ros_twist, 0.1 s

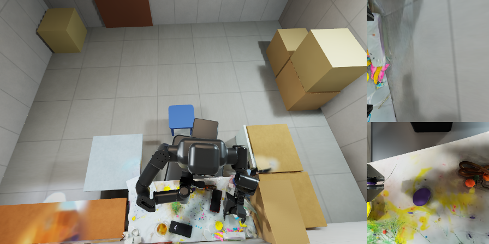R 124 -76 54, 0 0 -100, 100 -9 0, 3. L 363 231 209, 82 -11 -57, -14 -99 0, 105. Camera 279 -93 1494, -44 -2 -90, -5 100 0

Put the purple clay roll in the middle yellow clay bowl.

right_twist: {linear: {x: 0.008, y: -0.006, z: 0.001}, angular: {x: 0.00, y: 0.00, z: 0.00}}
right_gripper: {position: 0.000}
left_twist: {linear: {x: 0.000, y: 0.000, z: 0.000}, angular: {x: 0.00, y: 0.00, z: 0.00}}
left_gripper: {position: 0.105}
